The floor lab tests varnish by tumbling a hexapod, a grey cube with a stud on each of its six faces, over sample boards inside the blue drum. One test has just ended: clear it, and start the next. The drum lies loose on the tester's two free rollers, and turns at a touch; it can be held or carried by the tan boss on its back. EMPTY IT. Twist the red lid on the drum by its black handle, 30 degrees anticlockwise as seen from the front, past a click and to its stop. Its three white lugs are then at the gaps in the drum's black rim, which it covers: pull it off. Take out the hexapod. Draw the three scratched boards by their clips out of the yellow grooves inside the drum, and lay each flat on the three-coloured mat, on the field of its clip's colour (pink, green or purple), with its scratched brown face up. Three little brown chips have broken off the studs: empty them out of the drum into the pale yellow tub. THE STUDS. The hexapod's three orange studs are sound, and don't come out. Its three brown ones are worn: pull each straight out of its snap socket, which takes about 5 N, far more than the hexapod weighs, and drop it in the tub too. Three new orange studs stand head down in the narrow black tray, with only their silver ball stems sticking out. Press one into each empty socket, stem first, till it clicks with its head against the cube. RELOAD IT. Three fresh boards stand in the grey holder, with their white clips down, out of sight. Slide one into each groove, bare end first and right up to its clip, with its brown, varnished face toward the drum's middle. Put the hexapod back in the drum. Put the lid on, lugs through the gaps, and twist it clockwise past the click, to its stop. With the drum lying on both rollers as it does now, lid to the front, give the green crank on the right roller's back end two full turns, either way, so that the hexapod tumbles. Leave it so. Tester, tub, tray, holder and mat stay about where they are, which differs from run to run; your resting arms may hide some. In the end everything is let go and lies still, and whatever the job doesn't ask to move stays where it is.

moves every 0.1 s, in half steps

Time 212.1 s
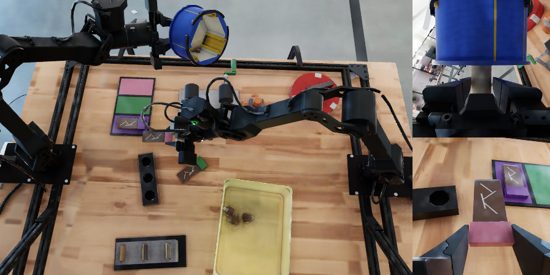C569 R464701328421560510506491599037 L481657388593523529496584446030

R475558487479502509490
R485552494489500507490
R490548497494500503490
R496528499
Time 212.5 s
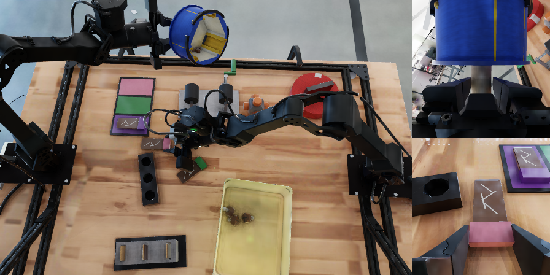C569 R462712327419558506507499600037 L481657388593523529496584446030

R498508500
R500498500500500502514
R500498500500500500513
R500500500502500500511
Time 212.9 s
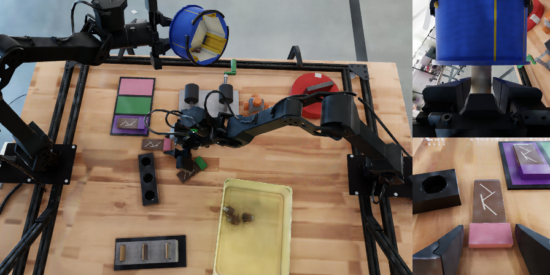C569 R462712327419558506508500600048 L481657388593523529496584446030

hold
hold
hold
hold
R527470495498500498500
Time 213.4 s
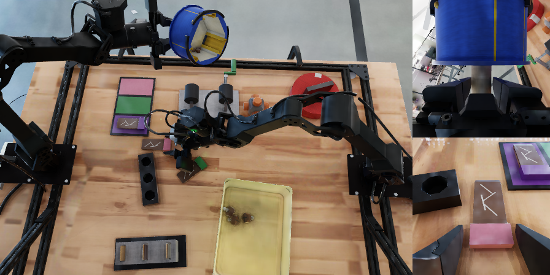C569 R463712327419558506507500600049 L481657388593523529496584446030

R553440493
R568446490499502494500
R570470491499502492500
R566486488499502490500
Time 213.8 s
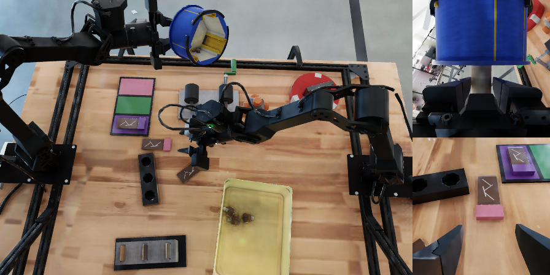C569 R475702325421561506508500600049 L481657388593523529496584446030

R566486488499502492500
R570484487499504492500
R570486487497504490500
R568484488499504490500
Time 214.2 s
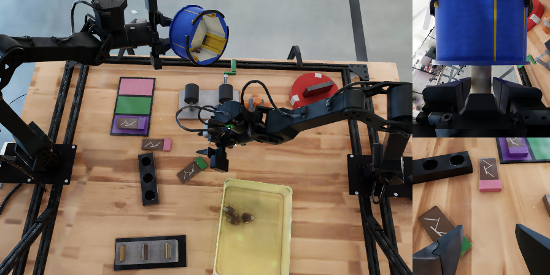C569 R489699322425566508510500599049 L481657388593523529496584446030

R570486487499504492500
R568486486499502492500
R570486489497504490500
R570484487497504490500
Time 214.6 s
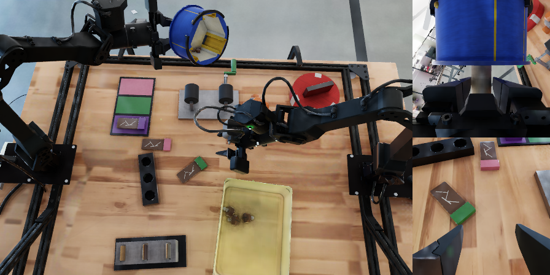C569 R503695320430571509512500599049 L481657388593523529496584446030

R570486487499504492500
R570486489499504492500
R570484487499502492500
R568484486497502490500
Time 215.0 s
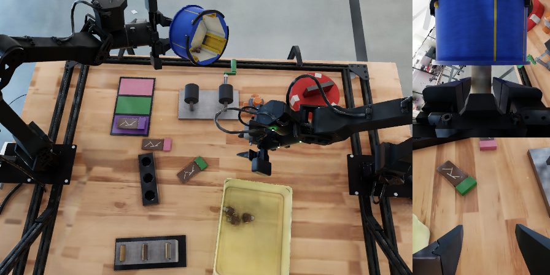C569 R517691317435575509514500599049 L481657388593523529496584446030

R570486489499504490500
R570486487499504490500
R564486488499504492500
R541490493
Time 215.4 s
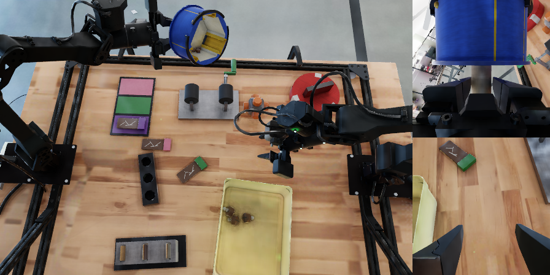C569 R530688315440579510517500599049 L481657388593523529496584446030

R533492494499502496500
R531492494
R531492494499500496500
R527496495
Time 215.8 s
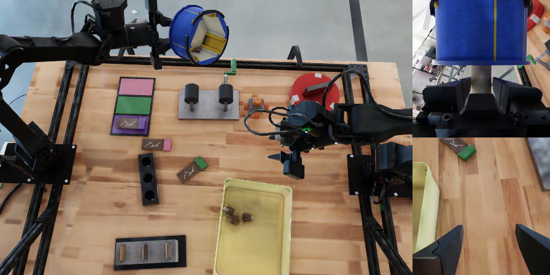C569 R536687314442581510517500598049 L481657388593523529496584446030

R521494497500502498500
R516494498
R512496498
R510496499500500498500
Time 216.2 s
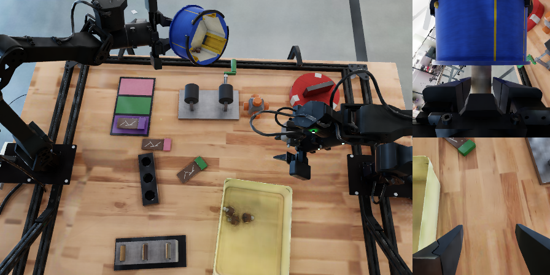C569 R539686313443581511518500598049 L481657388593523529496584446030

R510498499
R510498499
R508496497500502500500
R508498497
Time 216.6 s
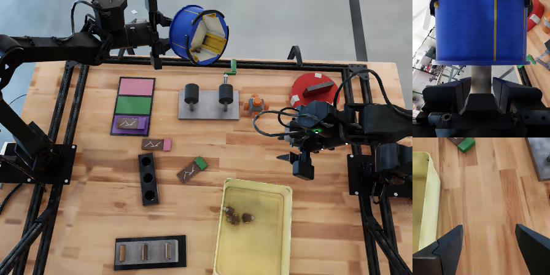C569 R541685313443582511518499598049 L481657388593523529496584446030

R504498499
hold
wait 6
L507500491502502502490
L531504464508512503490
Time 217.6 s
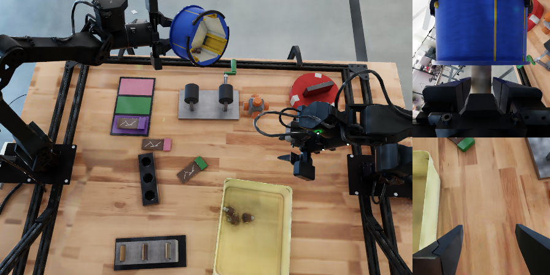C569 R541685313444582511518499598049 L482657386593523527495584446030

L560510425515522506490
L583516386523534507490
L596520351529542508490
L595522325533548506490
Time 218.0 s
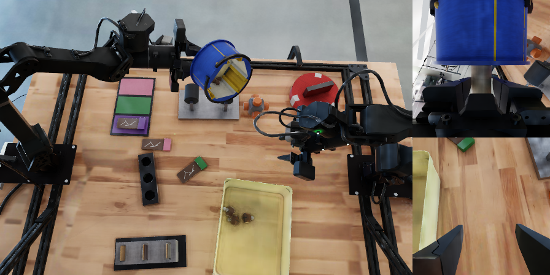C569 R541685313444582511519499598049 L499661362596525508479591465030

L585524303536552505490
L569524293536554503490
L548524294534550500490
L530520308533546498490
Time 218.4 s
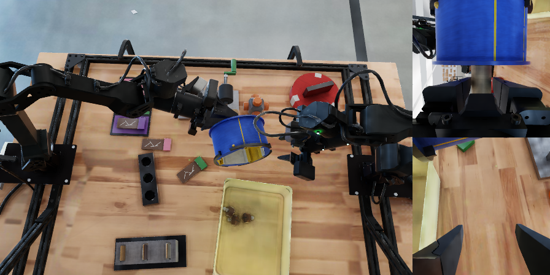C569 R541685313444582511519499598049 L512665320593529478470595497030

L515518335527540495490
L506514374521530495490
L502510424512518498490
L500504472506508499490
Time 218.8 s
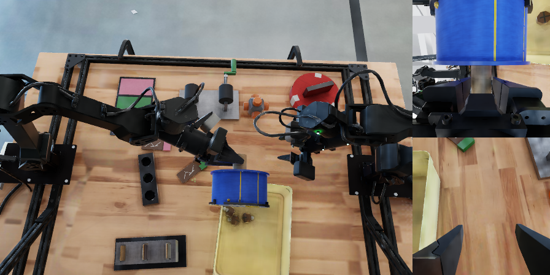C569 R541685313444582511519499598049 L514668298589530465473595515030

hold
hold
hold
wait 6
L502498496504498499490
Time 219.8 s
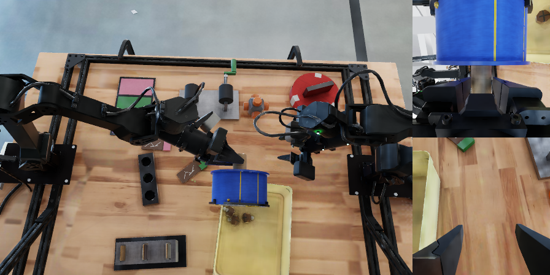C569 R541685313444582511519499598049 L514668298589530465474595515030

L510498487515498496490
L519500474527496493490
L527498463542494489490
L530498451552494486490
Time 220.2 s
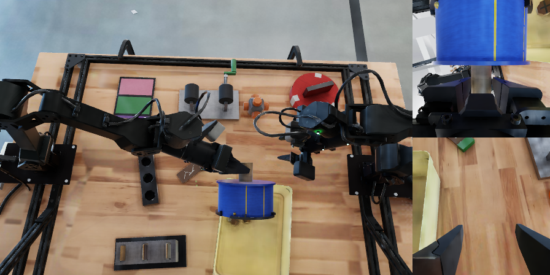C569 R541685313444582511519499598049 L518668292591532474478591536030

L527496445560494485490
L522494438564492486490
L514492437566492488490
L508490438564492490490
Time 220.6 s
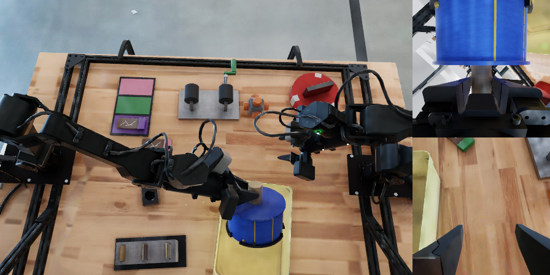C569 R541685313444582511519499598049 L521667279594532491483568571030

L501488444557492493490
L496488451549492496490
L493490463539494497490
L495492477523496497490
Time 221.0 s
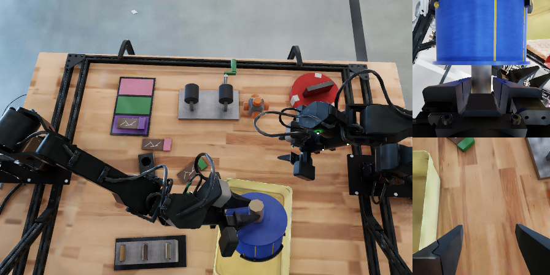C569 R541685313444582511519499598049 L520665270595530505482542589030

L499498494510498499490
hold
hold
hold
